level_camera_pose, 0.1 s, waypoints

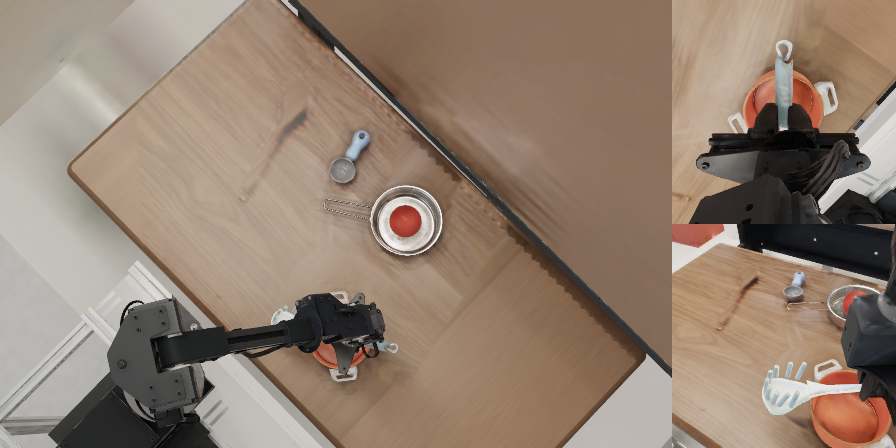R 17 1296 95, -3 100 -1, -23 -1 -97, 11. Camera 1372, 0 98 18, 100 0 0
R504824274497600499477499403011

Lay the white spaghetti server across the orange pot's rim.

R506826273500600499476499403000
